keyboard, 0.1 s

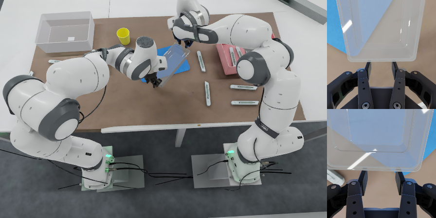R 102 972 801, 3 100 0, -81 3 59, 46. L -85 969 537, 0 100 0, 79 0 -62, 45. Camera 1026, -2 93 37, 100 2 0

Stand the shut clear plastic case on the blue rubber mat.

R> a1 s2 x1 L> d2 w2 x1
